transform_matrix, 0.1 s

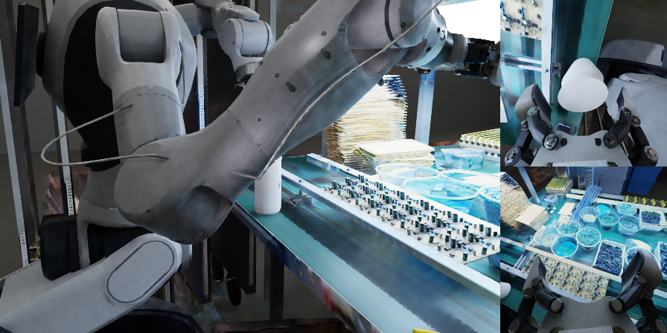R 454 -448 326, 90 36 -24, 37 -93 0, 126. L 282 -77 159, 9 -33 -94, -97 -25 0, 112. Camera -72 -983 334, 32 92 -23, 94 -33 0
right matrix: 0.222 0.367 0.903 0.454 0.084 -0.930 0.358 -0.448 0.971 -0.003 -0.237 0.326; gripper: 0.126
left matrix: 0.239 -0.967 0.086 0.282 -0.908 -0.255 -0.332 -0.077 0.343 0.001 -0.939 0.159; gripper: 0.112

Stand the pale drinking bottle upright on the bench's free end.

left matrix: 0.242 -0.966 0.088 0.284 -0.907 -0.257 -0.334 -0.080 0.346 0.001 -0.938 0.151; gripper: 0.111
